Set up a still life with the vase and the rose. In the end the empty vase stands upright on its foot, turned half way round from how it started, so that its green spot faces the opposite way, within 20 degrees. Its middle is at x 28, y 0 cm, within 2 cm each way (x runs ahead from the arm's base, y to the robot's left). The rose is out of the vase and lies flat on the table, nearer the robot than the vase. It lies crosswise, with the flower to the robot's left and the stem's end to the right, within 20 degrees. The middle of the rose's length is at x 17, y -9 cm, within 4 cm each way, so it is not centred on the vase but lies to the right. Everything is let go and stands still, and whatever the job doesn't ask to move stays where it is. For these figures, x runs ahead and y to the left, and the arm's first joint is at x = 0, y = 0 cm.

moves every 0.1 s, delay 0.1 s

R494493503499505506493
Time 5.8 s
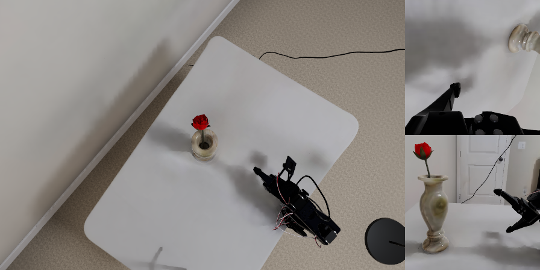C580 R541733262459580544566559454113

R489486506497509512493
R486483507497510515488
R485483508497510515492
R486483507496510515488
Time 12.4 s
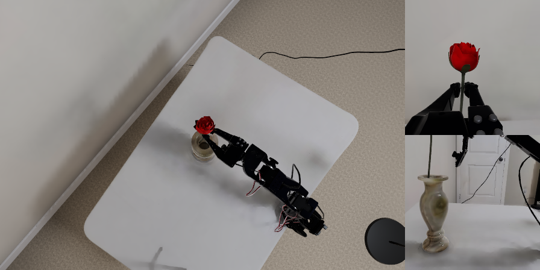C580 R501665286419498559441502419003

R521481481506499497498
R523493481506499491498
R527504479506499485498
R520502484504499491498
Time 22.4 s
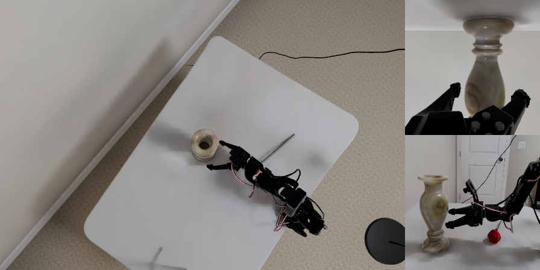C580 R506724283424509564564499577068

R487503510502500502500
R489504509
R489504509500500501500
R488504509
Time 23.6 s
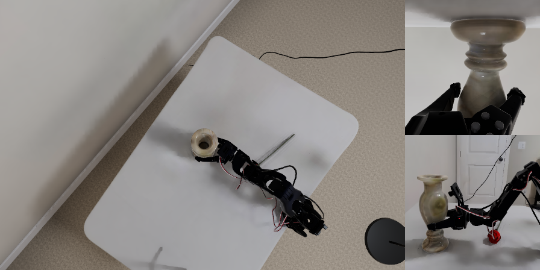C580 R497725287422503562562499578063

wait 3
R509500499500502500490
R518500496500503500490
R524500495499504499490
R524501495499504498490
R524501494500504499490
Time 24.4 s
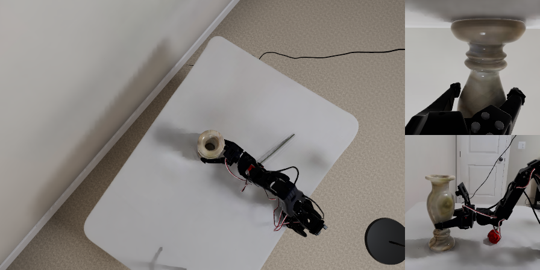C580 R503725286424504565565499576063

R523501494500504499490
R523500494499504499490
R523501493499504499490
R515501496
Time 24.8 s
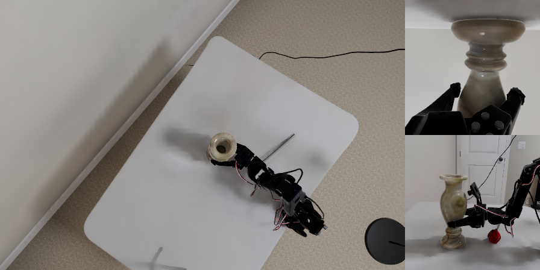C580 R512725284428504569569498573063

R513500496499503499490
R515500495
R516500495500503500490
R509500497
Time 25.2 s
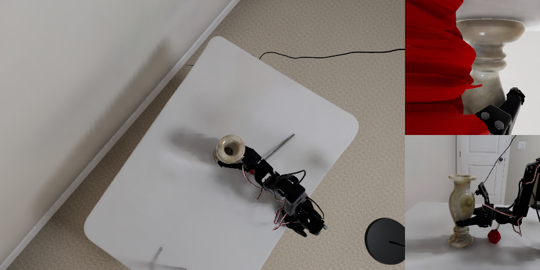C580 R517726283430505571571498570063

R508500497500501500490
R509500497500502499490
R510501497
R509500497499502500490
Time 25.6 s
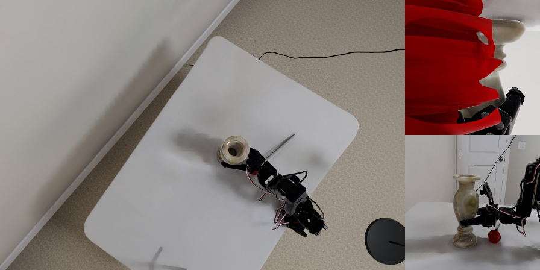C580 R520726282432505573573498568063

R510500496
R509500496500502499490
R506500497
R503500499
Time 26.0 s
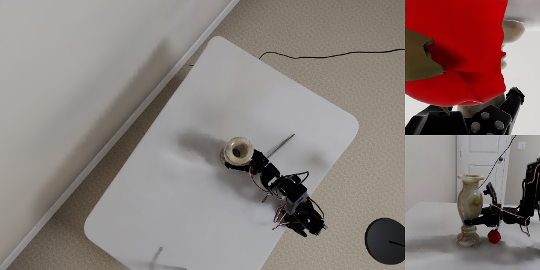C580 R522726282433505574574498567063

R503500499
R502500498
R502500498
hold
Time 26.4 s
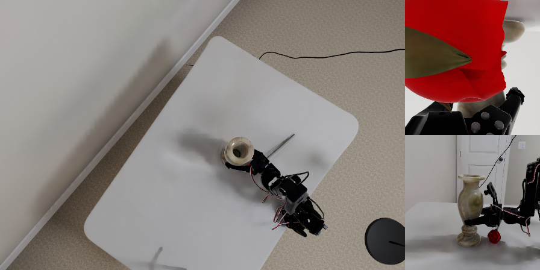C580 R523726281434505575575498566063

hold
hold
hold
R500500500500500500514
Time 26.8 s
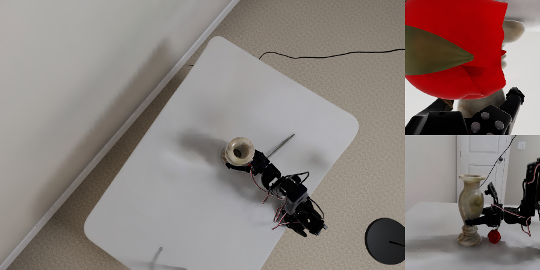C580 R523726281434505575575498566063

R500500500499500500508
R500500500500500500507
hold
hold
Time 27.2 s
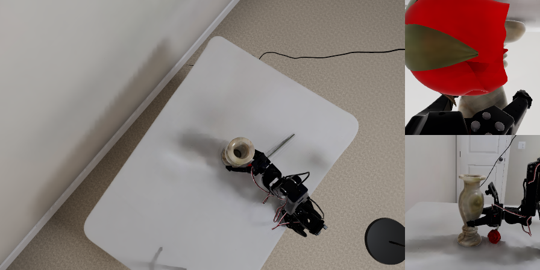C580 R524726281434506575575498566070

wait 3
R507496493493501495500
R515492485487501491500
R516488485488502492500
R514491487489502494500
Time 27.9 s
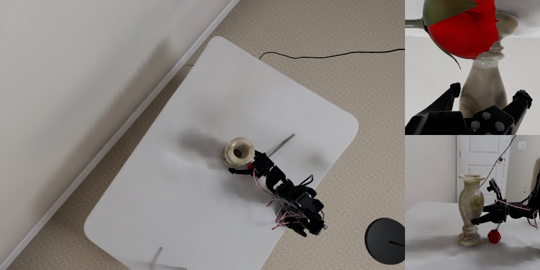C580 R526724279436518575575498566070

R515491488489503494500
R514492488490503495500
R513485488488505501490
R512478489485507507490
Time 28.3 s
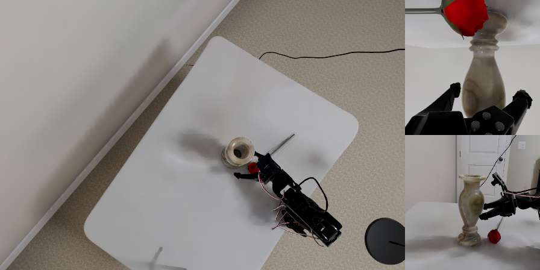C580 R530722274439533572577502564069

R508473493487508513482
R503470497491508516487
R502476497489507514482
R502477497489507514488
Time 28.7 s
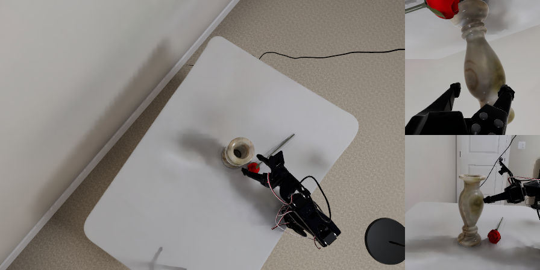C580 R533713272441538571581527552049

R500479498487507512487
R499481500485507510492
R498484501484507508494
R497486502483507507500
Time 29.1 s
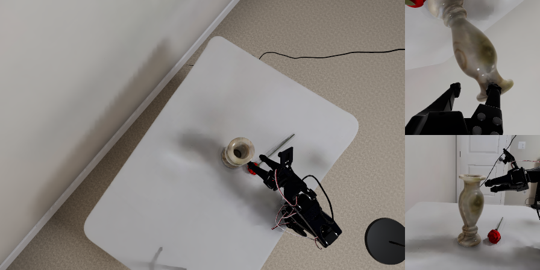C580 R534704272442541570579550536035

R496486503483507507500
R496483503484508507500
R496481503486508508500
R495480503486508508500
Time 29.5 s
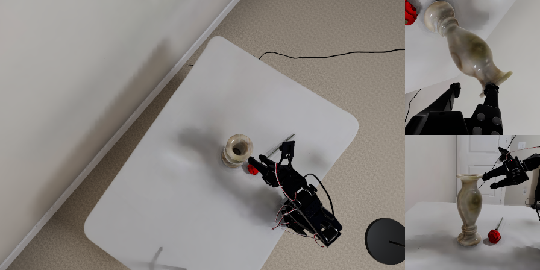C580 R533700273446554565577563511032

R497490501491504504500
R499498500497501500500
hold
hold
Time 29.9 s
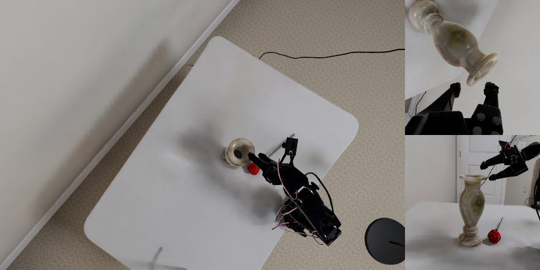C580 R532695274446556563573568501032

hold
hold
hold
hold
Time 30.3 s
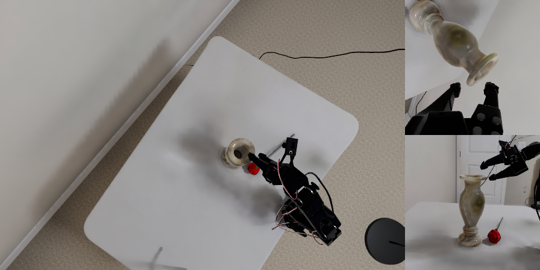C580 R532695273447556563573568501032

R494505504
R488511509499499500500
R487512511
R490512510
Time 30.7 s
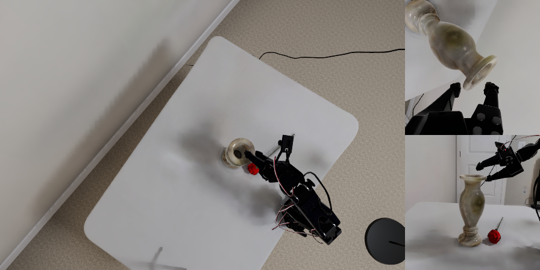C580 R529697276446556562573569502032

R495507506
R498503502
R499501500500500500494
R500501500500500500494
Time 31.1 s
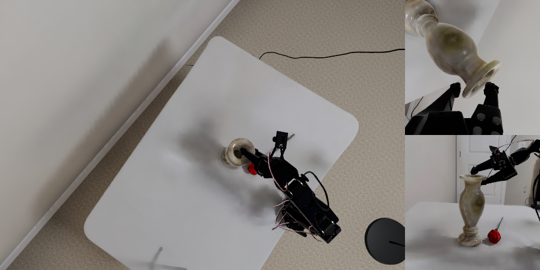C580 R527699277446557562573568501031

R500501500501500500489
R500501501501500500489
R500501500500500500489
R500500500500500500489
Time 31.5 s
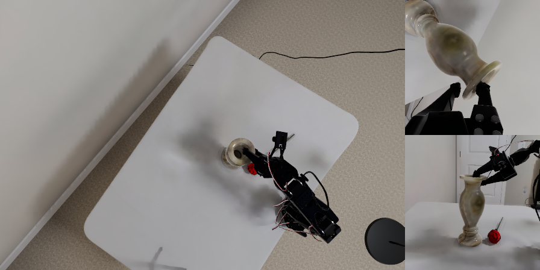C580 R527699278446557562573568501018

R500500500500500500491
R501501500500500500494
hold
hold
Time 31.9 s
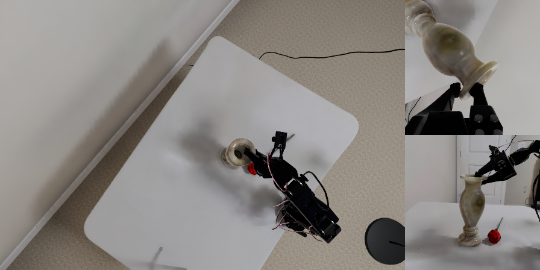C580 R526698277445556562572569503011

hold
R500501500499500500504
hold
R499501498492503500500
R498500496485506501500
R498499496482509503500
R498500496483510504500
R497500495485510505500
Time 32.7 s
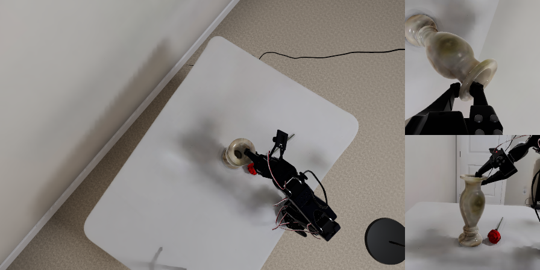C580 R527699277449565556569570482011

R496499495485510506500
R496500495486511507500
R494500495487511509500
R494500495488511510500
